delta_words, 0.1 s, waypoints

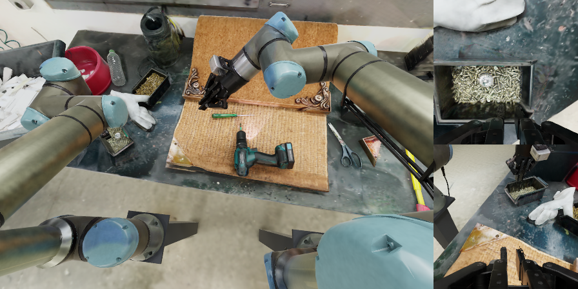R -74 533 355, -69 70 -17, -23 0 97, 14. L -469 655 310, -16 98 -13, 63 0 -78, 15. Camera 767, -5 93 37, 100 6 0

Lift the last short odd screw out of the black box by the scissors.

R right 16 down 5 away 11 tipaway 0 open 1 L right 0 tipaway 0 open 1
